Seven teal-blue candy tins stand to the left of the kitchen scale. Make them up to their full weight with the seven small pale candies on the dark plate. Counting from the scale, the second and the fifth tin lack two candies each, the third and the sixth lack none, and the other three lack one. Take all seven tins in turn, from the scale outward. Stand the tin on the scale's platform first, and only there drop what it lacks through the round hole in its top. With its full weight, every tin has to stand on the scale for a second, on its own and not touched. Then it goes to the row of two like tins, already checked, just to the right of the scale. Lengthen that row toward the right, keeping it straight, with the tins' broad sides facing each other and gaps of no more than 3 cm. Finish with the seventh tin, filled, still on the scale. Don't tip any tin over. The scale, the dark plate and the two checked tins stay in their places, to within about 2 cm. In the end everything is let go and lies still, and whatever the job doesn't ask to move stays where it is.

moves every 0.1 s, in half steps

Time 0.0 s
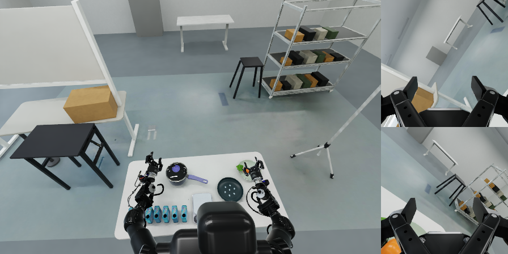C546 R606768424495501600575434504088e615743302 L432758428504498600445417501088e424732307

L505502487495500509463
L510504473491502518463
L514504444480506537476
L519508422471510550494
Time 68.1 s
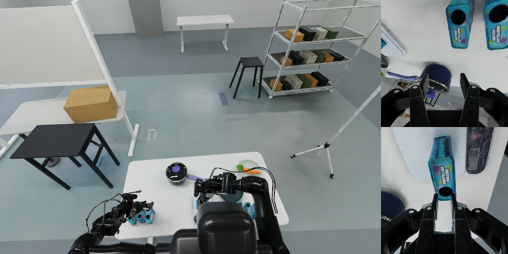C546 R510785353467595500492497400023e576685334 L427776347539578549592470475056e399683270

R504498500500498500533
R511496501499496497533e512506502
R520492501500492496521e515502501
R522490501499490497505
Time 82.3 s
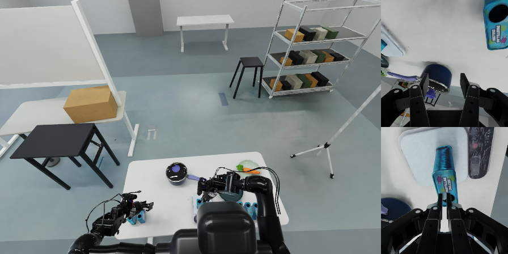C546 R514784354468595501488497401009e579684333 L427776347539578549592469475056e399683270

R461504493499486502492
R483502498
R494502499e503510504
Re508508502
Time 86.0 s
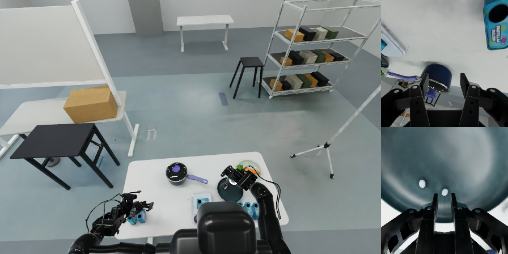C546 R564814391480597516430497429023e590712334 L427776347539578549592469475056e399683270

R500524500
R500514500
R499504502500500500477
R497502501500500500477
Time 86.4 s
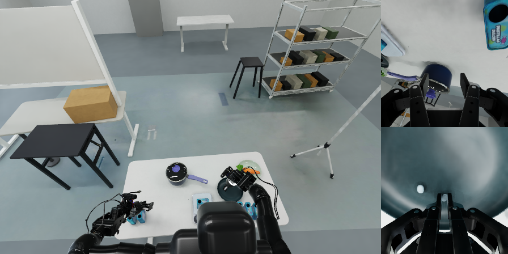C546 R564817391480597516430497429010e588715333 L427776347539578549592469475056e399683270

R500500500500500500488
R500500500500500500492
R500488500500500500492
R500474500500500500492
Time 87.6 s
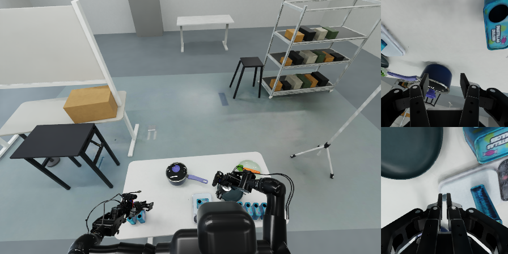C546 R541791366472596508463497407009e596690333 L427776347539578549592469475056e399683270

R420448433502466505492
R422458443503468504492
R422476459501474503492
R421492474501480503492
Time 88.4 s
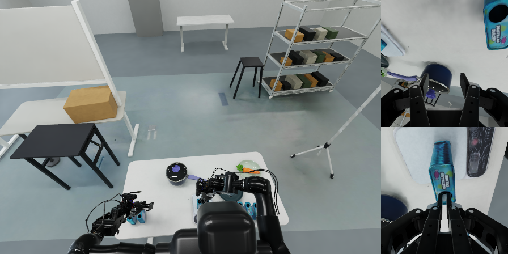C546 R513785354468595500490497401009e580688334 L427776347539578549592469475056e399683270

R484498500
R493496501
R498496504
R499496502
R497498501
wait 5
R500500500499500502516
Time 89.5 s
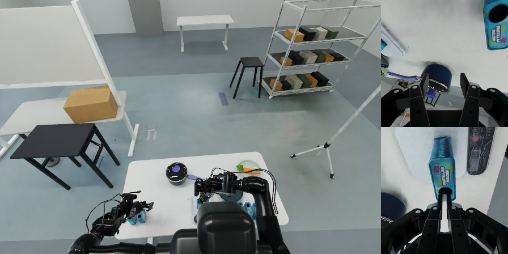C546 R511785354468595499492497400010e578688334 L427776347539578549592469475056e399683270

R500498500499500502516
R502500501500500500512
hold
R506498501501498498533
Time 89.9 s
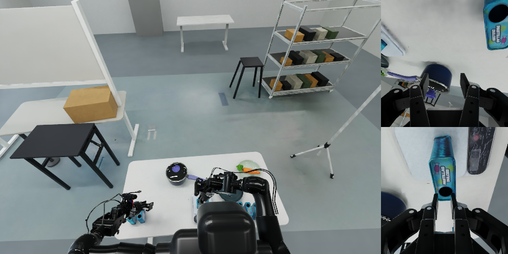C546 R511785354468595499492497400028e579688334 L427776347539578549592469475056e399683270

R511496501501496498533
R520490501499492497521
R526488502500488496505
R522490505502492496500
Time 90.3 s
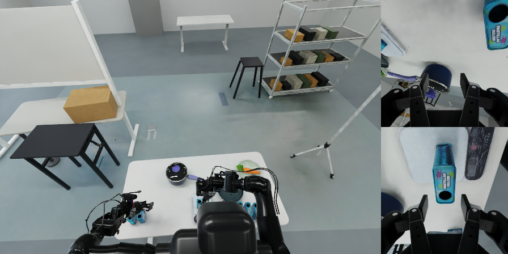C546 R515783354470595498499497400055e579686334 L427776347539578549592469475056e399683270

R515492501501494498500
R509496500
hold
hold
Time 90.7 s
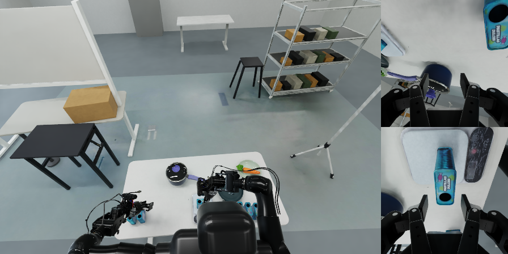C546 R516782354471596497501497400055e580684334 L427776347539578549592469475056e399683270

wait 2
R499510502 L496504495498496504491
R500522500 L490508488496492507491
R500542500 L485514476491488513494
R500554500 L478518468488484518500
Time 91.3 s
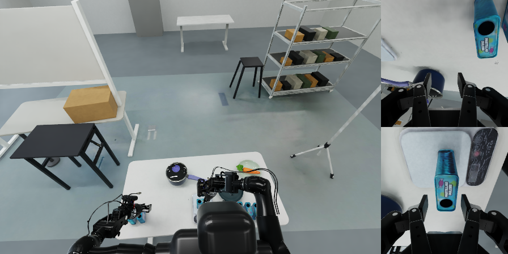C546 R516786354471596497501498400055e580687334 L425778344531582547595475481047e399683268

R501542498 L479520464486482518500
R502528496 L478522461483480516500
R500514500500500500460 L476524460480482516500
R500506500500500500460 L476524460481484515500
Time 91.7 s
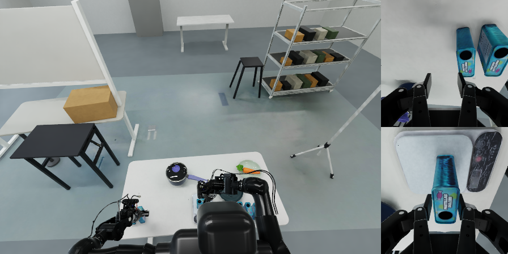C546 R516793354471596497501497400040e579691335 L418784335511592538599488500047e399683267

R498502499500502500460e508514502 L479524462478484511500
R498502499500502500464e510516503 L479526459475484509500
R499488497497500501464 L477524463477486506500
R501474498498500499464 L476524464478486504500
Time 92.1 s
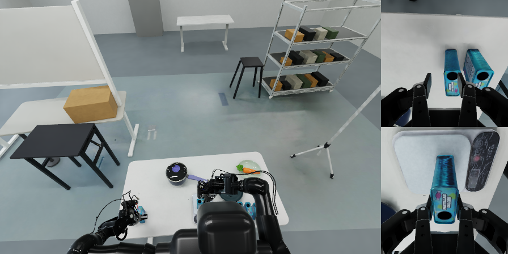C546 R517791353471596496501497400037e580692335 L413789327502597523599494514047e399683270

R500464504 L480518474485488503500
R496464503 L489512483490494502500
R496478503 L494506490495498502500
R499490502 L499504497
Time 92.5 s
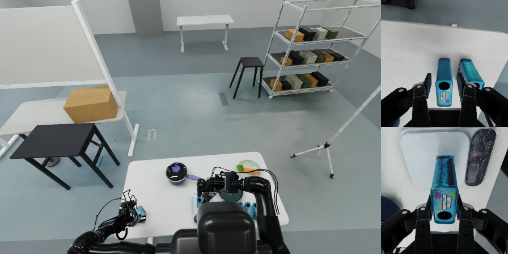C546 R516786354471596497501497400037e580688334 L410791324500599517598497519047e399683272

hold
hold
hold
hold
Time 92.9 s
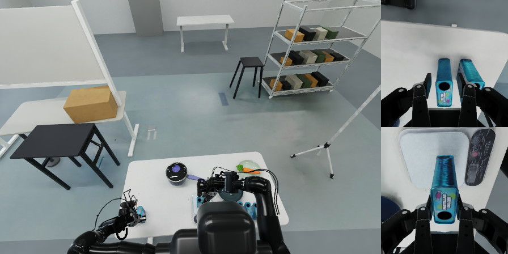C546 R516786354471596497501497400037e581688334 L411791324500599516598497519047e399683272

hold
hold
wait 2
R514502508500510500490 L500508500
R528502515500520500490 L500516500
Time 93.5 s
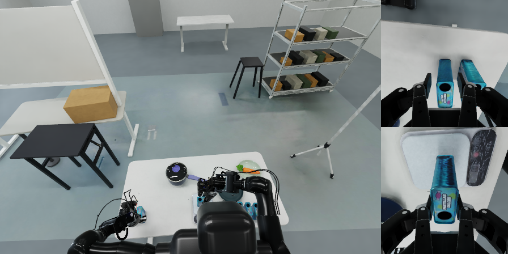C546 R518786355471596499496497400037e583689334 L411792324500599517598497519047e399684274

R559504529499538502490 L496526512502500501500
R582504541499554502490 L494532524504500500500
R601506549500562500490 L492528541508500502500
R599506548500564500490 L490522553510500503500
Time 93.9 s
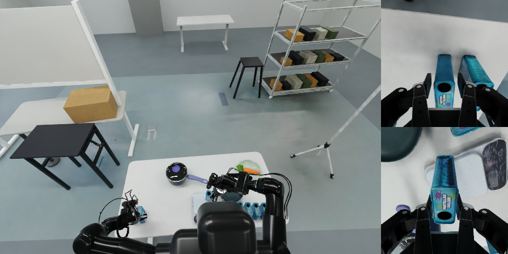C546 R533787363472596509463497407037e596690333 L410797329499598520598497520047e400685280

R605506538498558499490e561490478 L492516550511502501500
R608504528500552500490e559482475 L493510544508502502500
R613500517503546499490 L494504528505500503500
R614498506500540500490 L498500521
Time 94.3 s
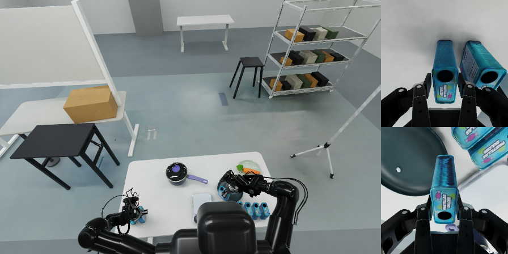C546 R558787368478596520427497431037e611688326 L408799337498596526598497519047e401687286

R615500500497538501490 L497500510503500499460
R616500503500540500490 L499498506503500499460
R615502500500540500490 L499498502500500500465
R614502499500538500490 L497498501500500500465
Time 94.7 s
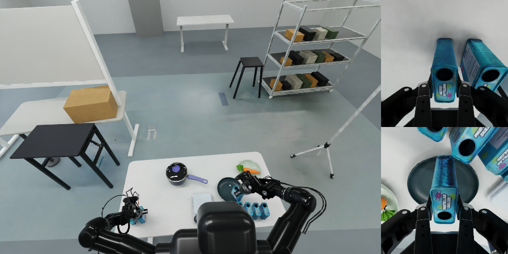C546 R582787368484596524411497454037e623687317 L408799338498596527598496519036e401687286

R615500500500540500490 L499486502500500500465
R617500501500540500490 L499474502
R619500502500540500490 L499450506
R617502501500540500490 L497432505
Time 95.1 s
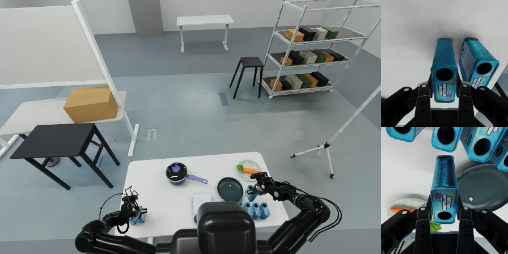C546 R606787368492596528402497481037e631687307 L408793337498597525598497518036e400685282

R616502498500536500490 L498440508
R616500494500534500490 L498458508
R612500480501524498490 L500478504
R604502467500514500490 L500492504
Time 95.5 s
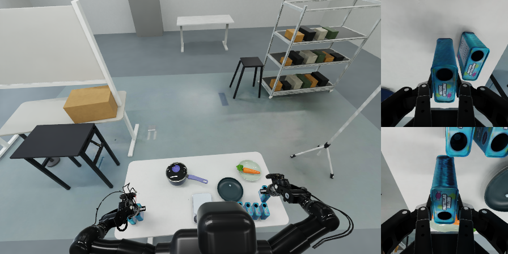C546 R626787366497596529400497499037e635687301 L408786338498596527598497519036e400683276

R576504438500508500490
R552504419
R517510409
R500512410
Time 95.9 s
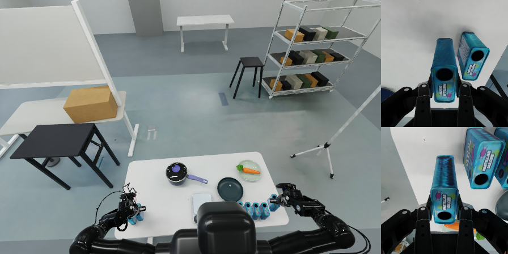C546 R637788352498595530400498503037e640685287 L408786338498596527598497519036e400683276

R492512434
R496512461
R496506486
R498504495
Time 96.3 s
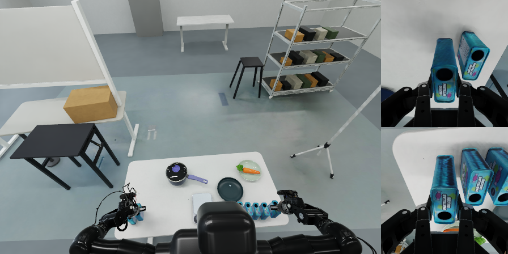C546 R636790342498596529400497503037e641685280 L408786338498596527598497519036e400683276

hold
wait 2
R500512500 L517498502500508500490
R500526500 L536498505500516500490
R501540498 L574500510500534500490
